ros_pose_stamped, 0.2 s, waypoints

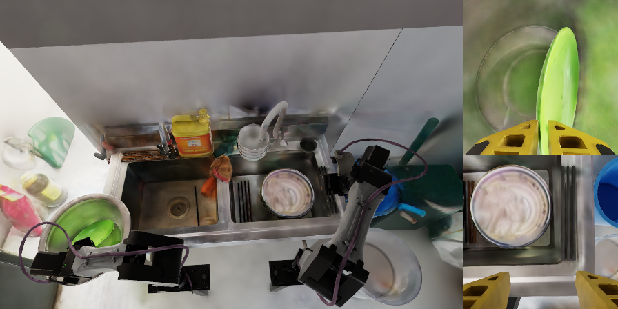R 233 -328 387, 41 1 -91, 1 -100 -1, 49. L 91 500 287, 44 38 -81, 78 28 56, 6. Camera -101 11 1140, 53 0 -85, -5 -100 -2
right_pose: {position: {x: 0.2329, y: -0.3279, z: 0.3870}, orientation: {x: -0.977, y: -0.002, z: -0.211, w: 0.007}}
right_gripper: {position: 0.0493}
left_pose: {position: {x: 0.0910, y: 0.4998, z: 0.2866}, orientation: {x: 0.521, y: 0.797, z: 0.294, w: 0.083}}
left_gripper: {position: 0.0063}

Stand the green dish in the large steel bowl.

right_gripper: {position: 0.0500}
left_pose: {position: {x: 0.0911, y: 0.4999, z: 0.2825}, orientation: {x: 0.521, y: 0.799, z: 0.287, w: 0.083}}
left_gripper: {position: 0.0053}
